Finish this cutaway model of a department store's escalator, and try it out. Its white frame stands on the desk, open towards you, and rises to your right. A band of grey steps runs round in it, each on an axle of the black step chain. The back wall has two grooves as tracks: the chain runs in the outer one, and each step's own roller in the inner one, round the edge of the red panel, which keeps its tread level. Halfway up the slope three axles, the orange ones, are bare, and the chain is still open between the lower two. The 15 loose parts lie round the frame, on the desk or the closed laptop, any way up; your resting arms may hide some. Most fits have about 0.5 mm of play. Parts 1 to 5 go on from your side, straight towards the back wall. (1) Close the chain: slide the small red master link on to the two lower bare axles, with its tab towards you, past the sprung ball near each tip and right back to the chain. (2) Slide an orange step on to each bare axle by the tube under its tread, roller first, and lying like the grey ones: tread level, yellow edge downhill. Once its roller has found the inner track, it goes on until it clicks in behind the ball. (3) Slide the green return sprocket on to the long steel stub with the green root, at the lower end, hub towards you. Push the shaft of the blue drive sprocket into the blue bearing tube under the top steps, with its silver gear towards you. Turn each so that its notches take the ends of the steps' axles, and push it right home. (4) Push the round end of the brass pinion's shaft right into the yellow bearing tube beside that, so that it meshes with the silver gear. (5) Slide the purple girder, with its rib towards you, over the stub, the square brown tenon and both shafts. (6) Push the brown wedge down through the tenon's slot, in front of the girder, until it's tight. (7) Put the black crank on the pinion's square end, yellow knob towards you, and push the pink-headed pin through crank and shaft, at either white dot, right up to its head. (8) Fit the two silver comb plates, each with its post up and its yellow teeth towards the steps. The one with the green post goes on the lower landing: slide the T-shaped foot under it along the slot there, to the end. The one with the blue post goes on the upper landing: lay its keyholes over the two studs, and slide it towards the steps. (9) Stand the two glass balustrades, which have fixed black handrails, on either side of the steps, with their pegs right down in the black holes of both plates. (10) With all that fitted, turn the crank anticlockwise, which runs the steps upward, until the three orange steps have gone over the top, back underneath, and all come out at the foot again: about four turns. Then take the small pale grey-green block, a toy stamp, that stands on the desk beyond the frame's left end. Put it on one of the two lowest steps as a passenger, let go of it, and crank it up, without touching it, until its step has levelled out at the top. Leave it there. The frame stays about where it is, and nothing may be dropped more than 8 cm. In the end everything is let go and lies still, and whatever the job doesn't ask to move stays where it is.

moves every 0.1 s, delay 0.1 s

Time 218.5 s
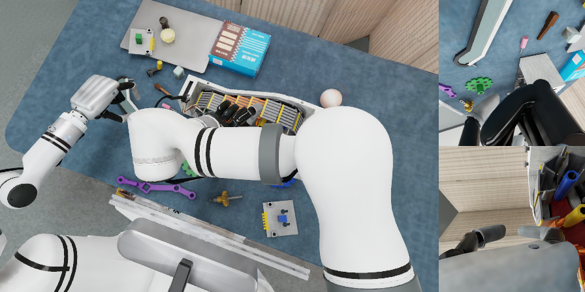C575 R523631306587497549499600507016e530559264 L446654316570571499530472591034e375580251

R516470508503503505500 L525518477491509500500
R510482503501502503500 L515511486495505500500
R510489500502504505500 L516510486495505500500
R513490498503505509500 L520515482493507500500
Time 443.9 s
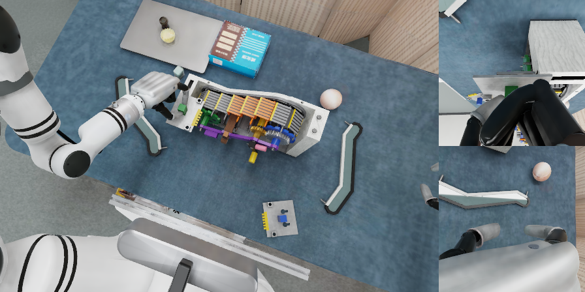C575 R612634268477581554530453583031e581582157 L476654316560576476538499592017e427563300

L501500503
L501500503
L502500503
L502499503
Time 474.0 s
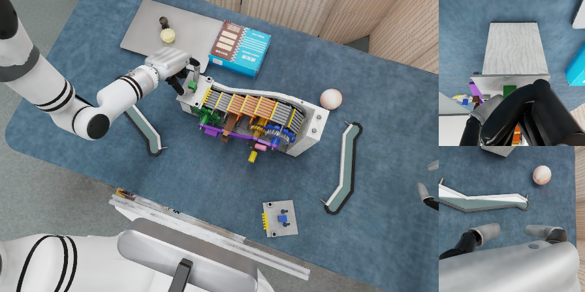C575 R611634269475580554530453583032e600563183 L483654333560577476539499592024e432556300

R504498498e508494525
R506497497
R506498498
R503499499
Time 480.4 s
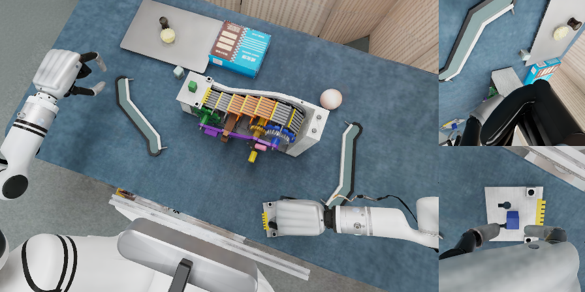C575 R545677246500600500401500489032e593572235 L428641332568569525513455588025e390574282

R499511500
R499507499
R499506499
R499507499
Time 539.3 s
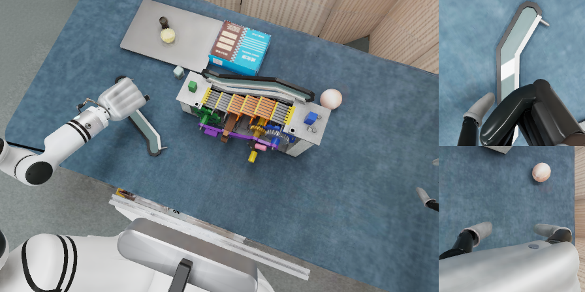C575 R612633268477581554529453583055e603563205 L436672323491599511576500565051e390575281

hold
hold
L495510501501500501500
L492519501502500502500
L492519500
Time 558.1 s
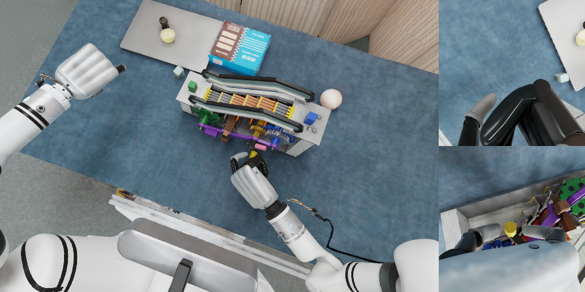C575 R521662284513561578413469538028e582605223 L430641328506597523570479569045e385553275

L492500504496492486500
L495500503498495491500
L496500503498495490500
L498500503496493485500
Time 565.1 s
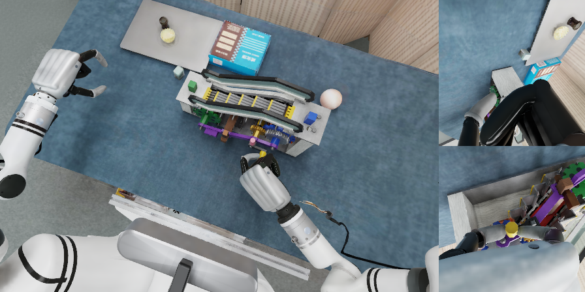C575 R526652283513561578413469539013e589596223 L428641331568569525513455588045e379573267

R490484505
R487487507
R485490508
R484495508
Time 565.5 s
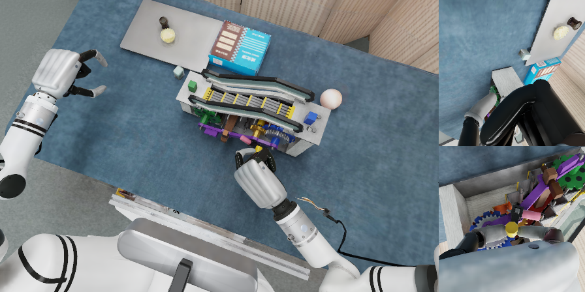C575 R521647285513561578413469538013e589595225 L428641331568569525513455588045e379573267

R484498508
R484502508
R484506508
R486510507
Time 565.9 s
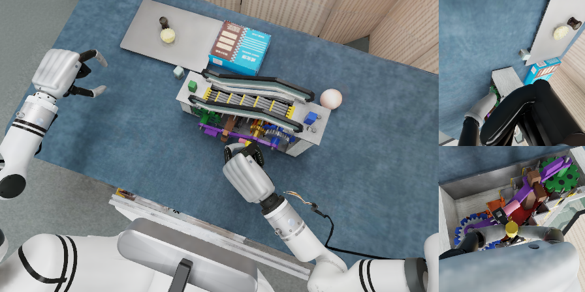C575 R515647288513561578413469539013e586597227 L428641331568569525513455588045e379573267

R487512506
R490514505
R493516504
R496517502
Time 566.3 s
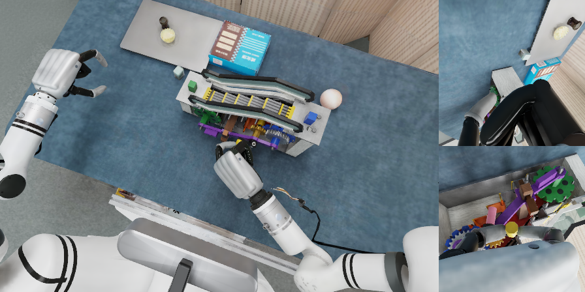C575 R511653289513561578413469539013e582602228 L428641331568569525513455588045e379573267

R499517500
R503515498e495509492
R505516497
R509516496
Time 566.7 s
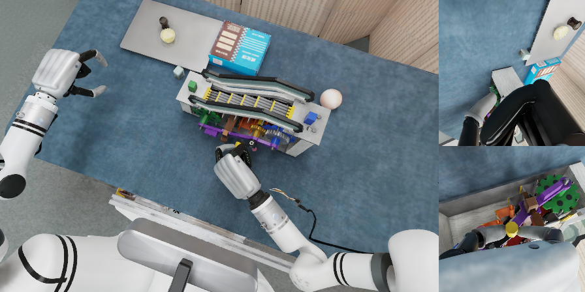C575 R512659289512560579413468538013e580606226 L428641331568569525513455588045e379573267

R512515494
R514511493
R516508492
R517503491
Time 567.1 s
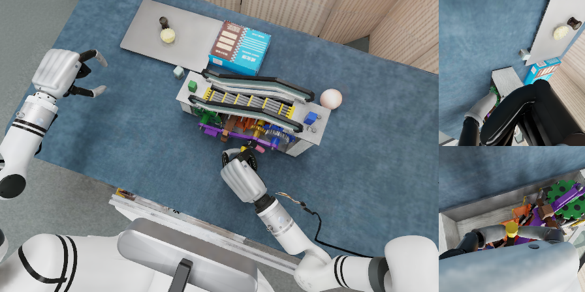C575 R517663287512561579413468538013e580607224 L428641331568569525513455588045e379573267

R518500491
R516495492
R515492493
R513488494
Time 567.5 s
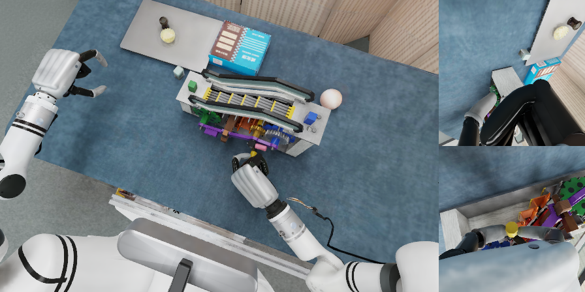C575 R523662284513561578413469538013e584604222 L428641331568569525513455588045e379573267

R511485495
R507483497
R504482499
R500482501
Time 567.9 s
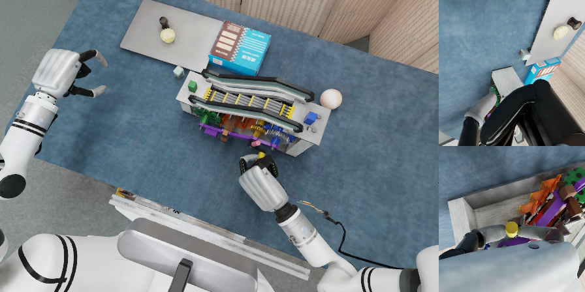C575 R526655282513561578413469539013e588599222 L428641331568569525513455588045e379573267

R497482502
R493483504
R490484506
R489489506
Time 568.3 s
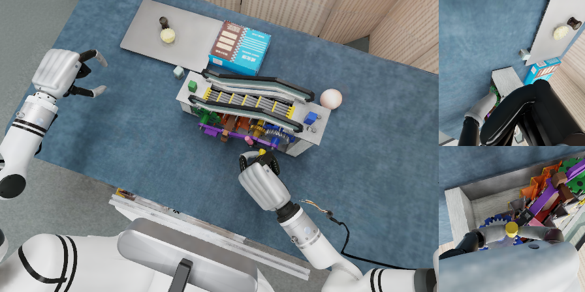C575 R524649284513561578413469539013e590595224 L428641331568569525513455588045e379573267

R490494505
R493497504
R493498503e501500498
R493499503e500501498
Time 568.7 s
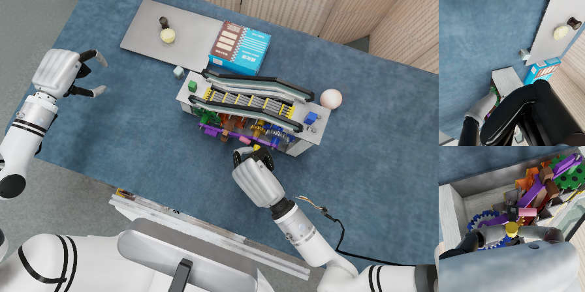C575 R521647285513561578413469538013e590594225 L428641331568569525513455588045e379573267

R494499503
R495500503
R496500502
R497500502
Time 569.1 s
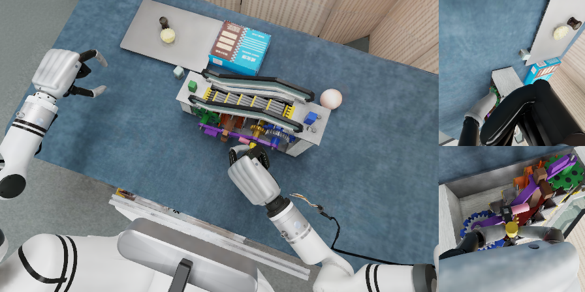C575 R519646286513561578413469538013e589595225 L428641331568569525513455588045e379573267

R499501501
hold
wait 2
R498501501
R495501502
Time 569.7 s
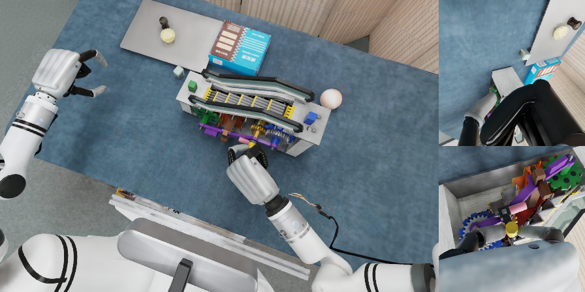C575 R518646286513561578413469538013e589595225 L428641331568569525513455588045e379573267

R493501504
R491502505
R489505505
R488508506
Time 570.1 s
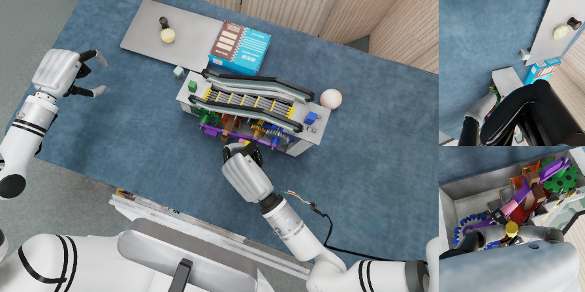C575 R515647288513561578413469538013e587598226 L428641331568569525513455588046e379573267

R488511506
R490514505
R493516503
R495516502
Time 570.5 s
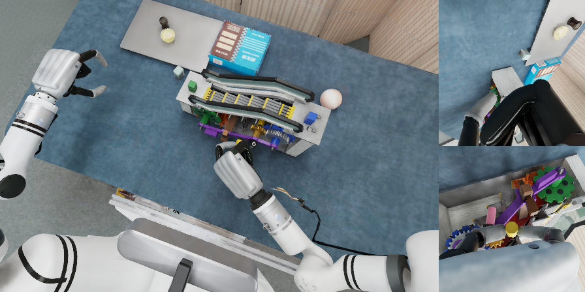C575 R511653289513561578413469538013e583602226 L428641331568569525513455588046e379573267

R499515500
R501515499
R505515497
R508516495
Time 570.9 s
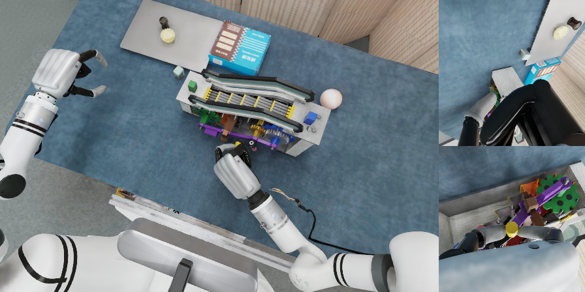C575 R512659289512560579413468538013e580606225 L428641331568569525513455588046e379573267

R511515494
R514512493
R516508492
R517505491
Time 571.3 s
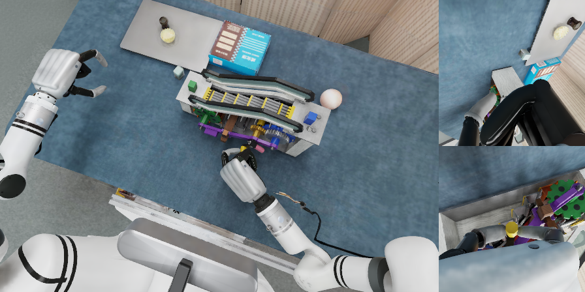C575 R516663287512561579413468538013e580607223 L428641331568569525513455588046e379573267

R517500491
R517496491
R515492492
R513488493
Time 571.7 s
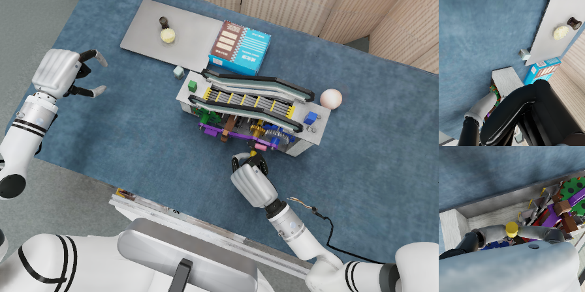C575 R523662284513561578413469538013e584604222 L428641331568569525513455588046e379573267

R511485495
R508483496
R504482498
R501481500
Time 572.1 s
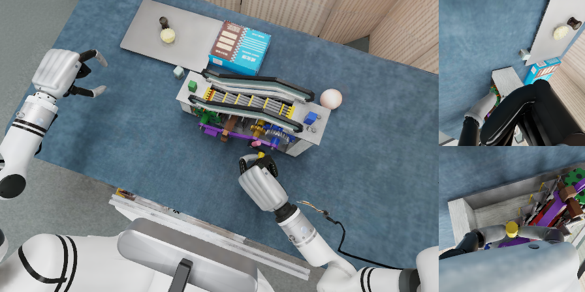C575 R526656283513561578413469539013e588599222 L428641331568569525513455588046e379573267

R497482502
R494482504
R489483505
R486484507e503494501
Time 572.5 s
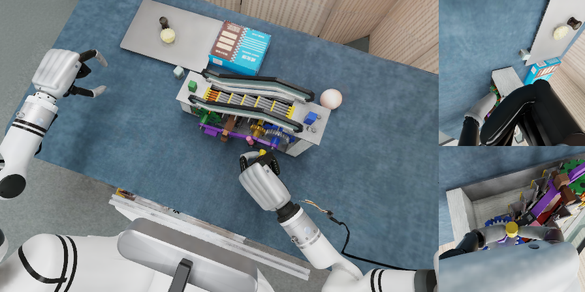C575 R524649283514561578413469539013e590595223 L428641331568569525513455588046e379573267

R484490508e501498502
R485495507
R485499508
R484502508
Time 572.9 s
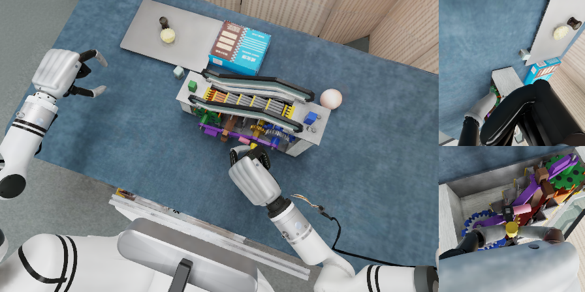C575 R518646286513561579413469538013e589596224 L428641331568569525513455588046e379573267

R485506507
R486508507
R488512506
R489514505
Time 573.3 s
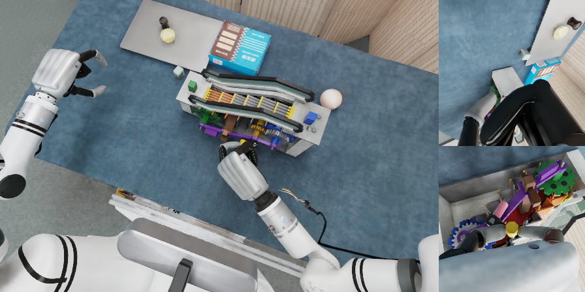C575 R512650289513561578413469538013e585600226 L428641331568569525513455588046e379573267

R493516503
R495516502
R499516500
R502516499
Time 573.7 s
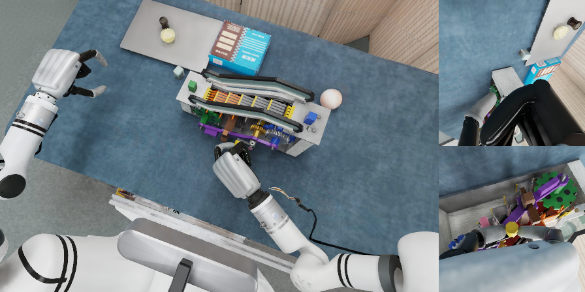C575 R511657290513561578413469539013e581604226 L428641331568569525513455588046e379573267

R505515497
R508517495
R511514494
R514512492
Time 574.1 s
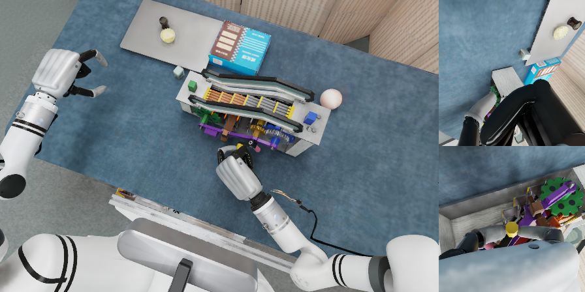C575 R514661288512560579413468538013e580607224 L428641331568569525513455588046e379573267

R516508491
R517505491
R516500492
R515497493
